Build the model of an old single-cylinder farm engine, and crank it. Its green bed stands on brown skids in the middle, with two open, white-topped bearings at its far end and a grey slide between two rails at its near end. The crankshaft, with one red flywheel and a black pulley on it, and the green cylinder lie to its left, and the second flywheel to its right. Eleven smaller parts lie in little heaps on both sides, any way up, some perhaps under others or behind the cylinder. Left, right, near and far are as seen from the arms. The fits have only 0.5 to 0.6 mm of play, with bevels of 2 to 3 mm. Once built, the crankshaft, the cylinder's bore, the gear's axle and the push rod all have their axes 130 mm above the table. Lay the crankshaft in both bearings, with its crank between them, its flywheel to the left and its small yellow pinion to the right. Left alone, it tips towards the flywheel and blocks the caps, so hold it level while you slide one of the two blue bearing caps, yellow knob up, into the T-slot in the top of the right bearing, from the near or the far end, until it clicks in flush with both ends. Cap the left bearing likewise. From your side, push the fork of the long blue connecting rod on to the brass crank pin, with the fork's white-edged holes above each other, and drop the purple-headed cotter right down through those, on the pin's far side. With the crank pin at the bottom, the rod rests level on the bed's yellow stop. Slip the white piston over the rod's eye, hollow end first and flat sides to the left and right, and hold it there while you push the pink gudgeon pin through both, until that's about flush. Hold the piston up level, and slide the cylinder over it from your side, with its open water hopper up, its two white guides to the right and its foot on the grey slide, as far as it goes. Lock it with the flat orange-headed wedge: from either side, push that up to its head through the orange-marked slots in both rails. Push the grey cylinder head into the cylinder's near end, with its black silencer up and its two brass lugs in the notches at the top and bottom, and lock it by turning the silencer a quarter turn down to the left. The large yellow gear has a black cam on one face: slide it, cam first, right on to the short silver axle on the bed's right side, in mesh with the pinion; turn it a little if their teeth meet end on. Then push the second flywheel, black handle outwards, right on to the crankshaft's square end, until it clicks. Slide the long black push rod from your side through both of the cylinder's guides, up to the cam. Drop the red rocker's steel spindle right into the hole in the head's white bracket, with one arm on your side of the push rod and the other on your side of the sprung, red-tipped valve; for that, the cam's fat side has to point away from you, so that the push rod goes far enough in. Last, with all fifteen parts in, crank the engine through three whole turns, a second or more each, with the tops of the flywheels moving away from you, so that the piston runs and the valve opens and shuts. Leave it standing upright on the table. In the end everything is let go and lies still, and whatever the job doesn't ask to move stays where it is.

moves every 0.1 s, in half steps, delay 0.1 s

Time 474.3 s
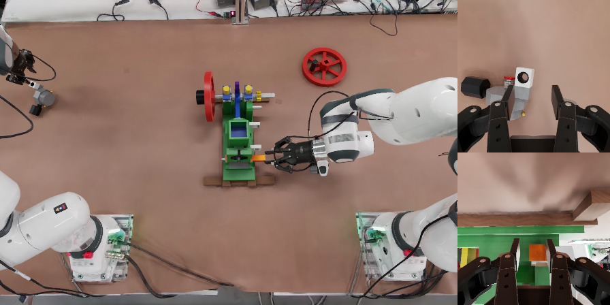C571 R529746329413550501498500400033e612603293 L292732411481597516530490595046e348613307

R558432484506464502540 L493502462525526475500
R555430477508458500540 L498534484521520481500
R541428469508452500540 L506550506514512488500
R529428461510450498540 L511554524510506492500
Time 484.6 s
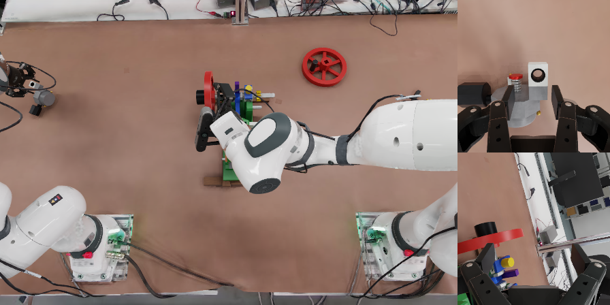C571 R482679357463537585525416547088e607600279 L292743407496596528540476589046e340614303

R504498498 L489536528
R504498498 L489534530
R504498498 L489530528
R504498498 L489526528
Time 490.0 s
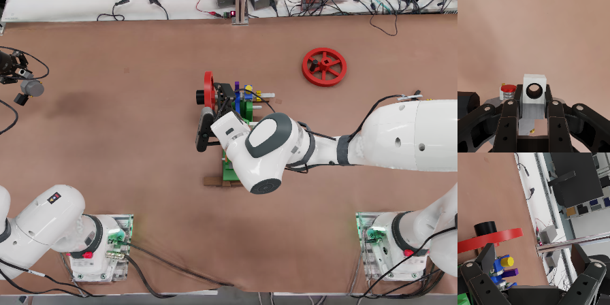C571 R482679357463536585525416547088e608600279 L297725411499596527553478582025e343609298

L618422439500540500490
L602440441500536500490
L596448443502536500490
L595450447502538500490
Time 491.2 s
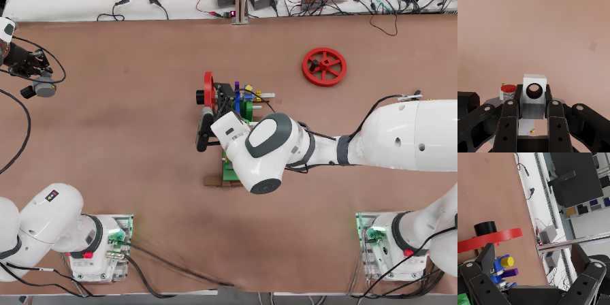C571 R482679357463536585525416547088e608600279 L333708398513597522590479538025e365595282

L597458455508554502490
L599458457510554502490
L601460459512554502490
L603460461512554500490
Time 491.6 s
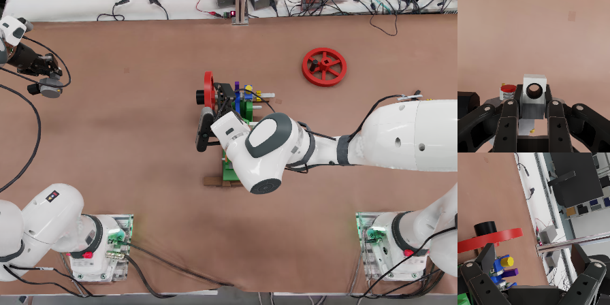C571 R482679357463536585525416547088e608600279 L347703393520596518597479507025e373593277

L599462461512554500490
L595464463514552498490
L595464465514552498490
L595464465516552496490
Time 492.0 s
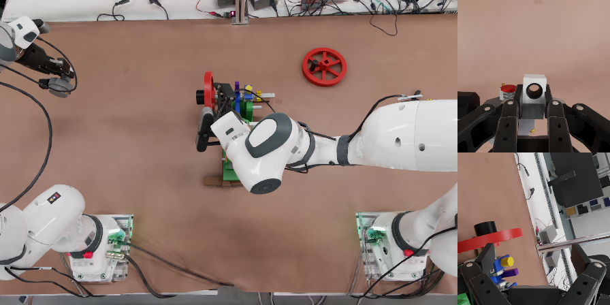C571 R482679357463536585525416547088e608600279 L360701389525596514595479479025e379592273

L599462465516552496490
L601462465518552494490
L575466472516536496490
L573466474516536494490
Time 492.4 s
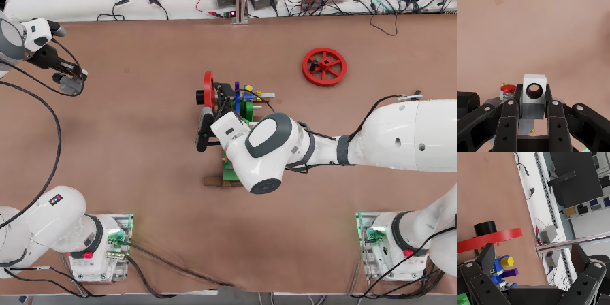C571 R482679357463536585525416547088e608600279 L372698386529595510588478457025e383592270

L575466474516540494490
L587464472518548492490
L597462473518550490490
L603460473520552491490
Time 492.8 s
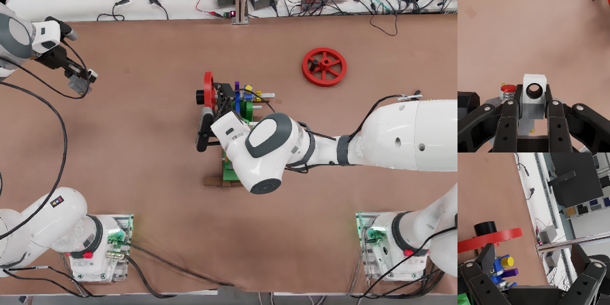C571 R482679357463536585525416547088e608600279 L382696383532595506576479438025e385592267

L603458475520552491490
L601456477522552489490
L597456479522552487490
L593456480522552487490
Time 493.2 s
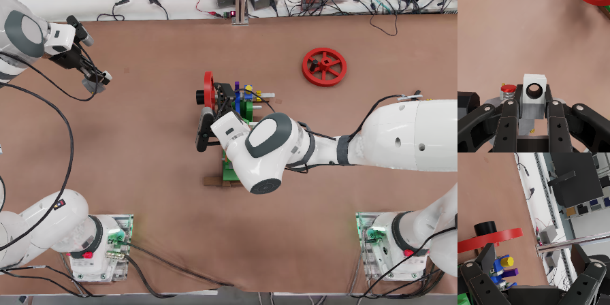C571 R482679357463536585525416547088e608600279 L395693380535594502555481419025e387592265

L588456484522552485490
L588452486522552485490
L590450488520552483490
L592450488521552481490
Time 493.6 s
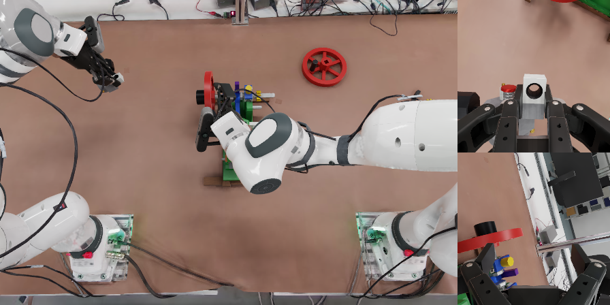C571 R482679357463536585525416547088e608600279 L406691377538593497531485406025e388592263

L594450491521552481490
L594452493523554479490
L592454494521554479490
L592456494521552477490
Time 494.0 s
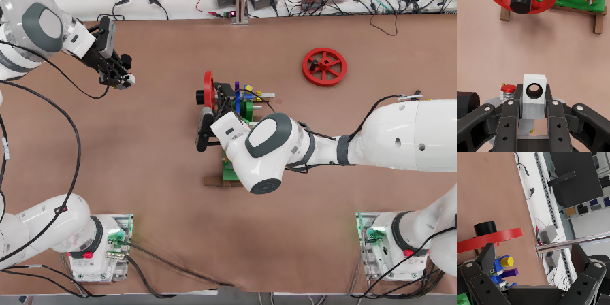C571 R482679357463536585525416547088e608600279 L417687374540591492503490401025e388592263

L592458496519552474490
L594460499519552472490
L594462499517554472490
L600462499517554470490
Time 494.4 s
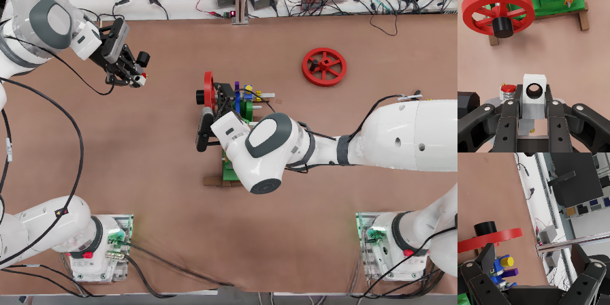C571 R482679357463536585525416547088e608600279 L427684371542590488476498403025e388592263

L604462499517554470490
L606462497517552470490
L608462493517552470490
L614460489515552468490
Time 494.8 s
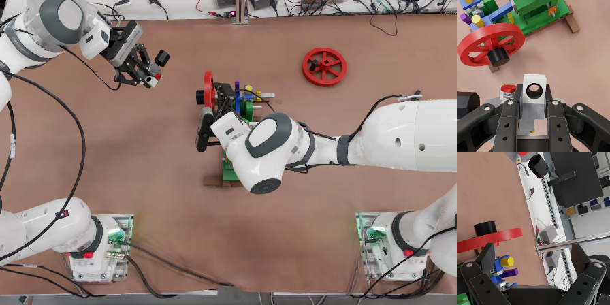C571 R482679357463536585525416547088e608600279 L439681369544588481449507414025e387592266

L618460483515552468490
L596466491511538472490
L596468487511536472490
L601468481511536472490
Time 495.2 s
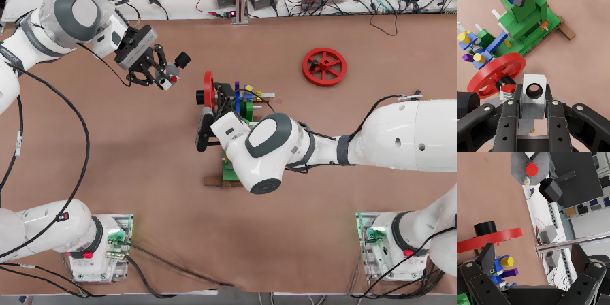C571 R482679357463536585525416547088e608600279 L450678365545586476433515428025e386592269

L597470481509534472490
L603472471509534472490
L603476465509532472490
L599480463509530472490
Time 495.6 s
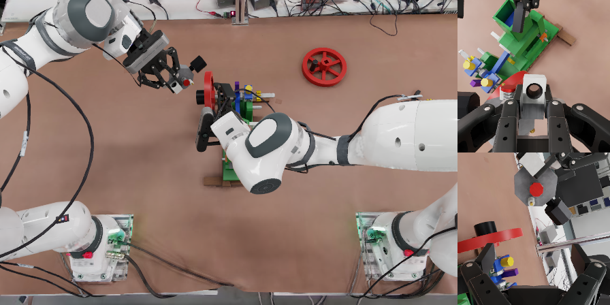C571 R482679357463536585525416547088e608600279 L459678361545585472424520439025e387593270

L587484462507524476490
L575488468505516478490
L563490474505512480490
L555494477505508480490
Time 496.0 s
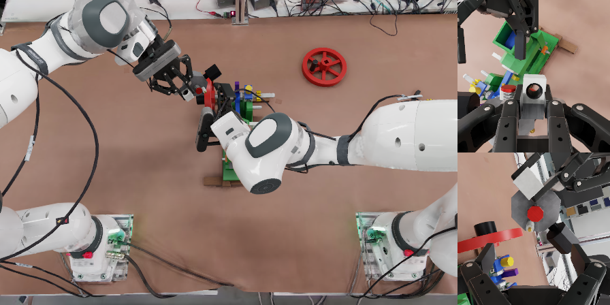C571 R482679357463536585525416547088e608600279 L467677355545584469418524448025e388593270

L546494483502504482490
L542496485502502482490
L540496487502500484490
L540498485504500484490
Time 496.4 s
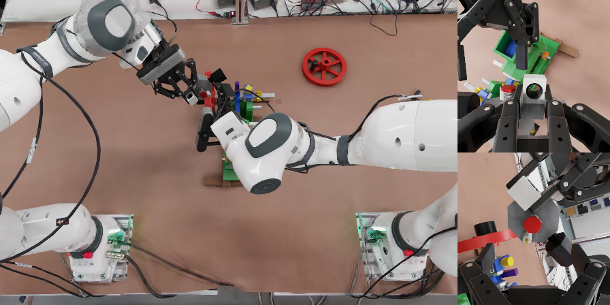C571 R482679357463536585525416547088e608600279 L469678353545583467417525450025e388593269

L542498483504500484490
L543496481504498484490
L536494485504498484490
L532492489504498484490
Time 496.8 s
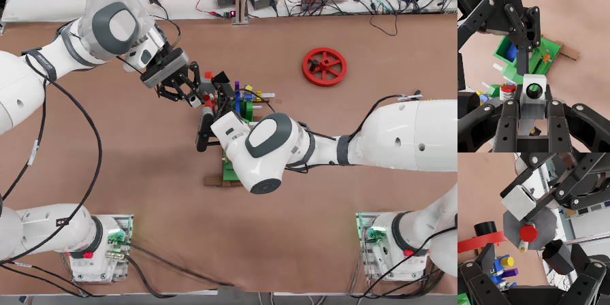C571 R482679357463536585525416547088e608600279 L471679351545583467417525450025e388593269

L526490493504498486490
L524488495504498486490
L524488495504498486490
L524488495504498486490
L524488495504498486490
L524488495504498486490
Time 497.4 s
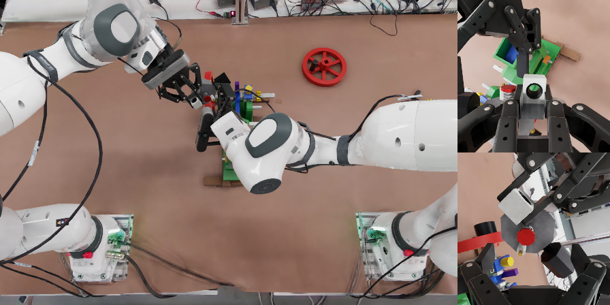C571 R482679357463536585525416547088e608600279 L472679351546582467417526450025e388593269

L522488495504498488490
L514490494504498490490
L506490494504498494490
L502490496
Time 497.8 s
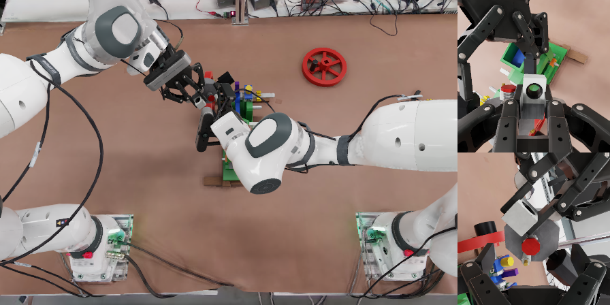C571 R482679357463536585525416547088e608600279 L475679351550581468419530450025e388593269

L500490496
L500490498
L500492498
L500492498
L500492496
L500490496
L500490496
L500490498
R498504504502506498500 L500490498
R496506508502510496500 L500490498
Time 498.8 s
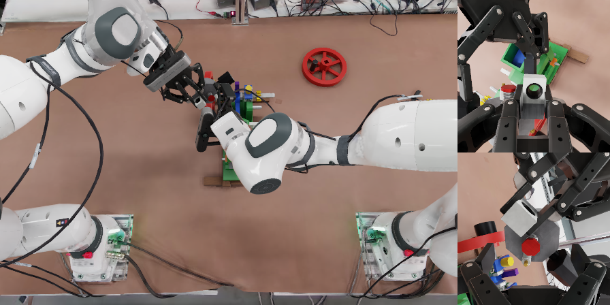C571 R483679357464536586526416547088e607600279 L475679351550581468419530450025e389593268

R492510512502510496500 L500490498
R486514516502504496500 L500490498
R481514520 L500492496
R483514524 L498494496
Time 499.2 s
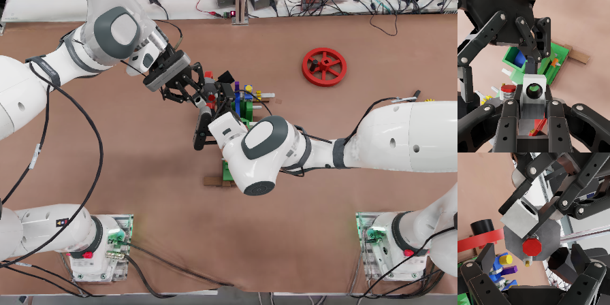C571 R482680359468536587528415545088e606601280 L475678351551580469419532450025e389593267

R483510526 L500498496
R485510528
R487508524
R487508522502496496500
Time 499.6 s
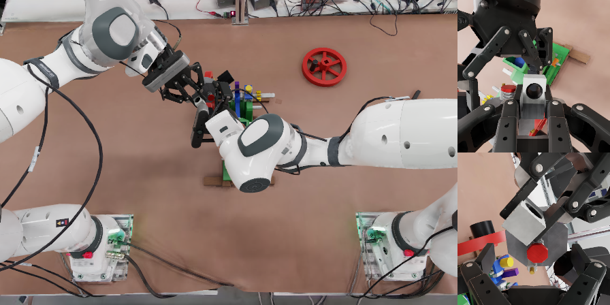C571 R481681361468536588529416545088e604602281 L475678351551581470420532450025e389592266

R487508526502496494500
R489508524502496494500
R491508522502496494500
R493508520502496496500
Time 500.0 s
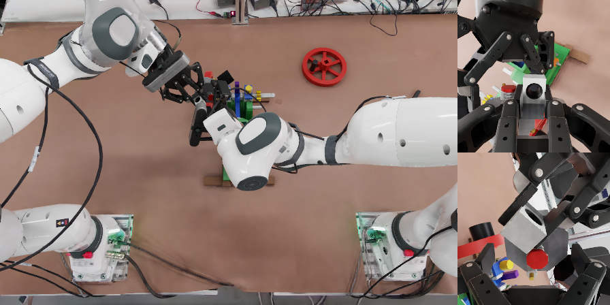C571 R480682362469536588529416545088e603603282 L475678350551581470420532450025e389592266

R494506516502496496500
R494504512502496496500
R494504512502496496500
R496504510502496496500
R496504510502496496500
R496504510502496496500
R496504510502496496500
R496504510502496496500
R496504510502496496500
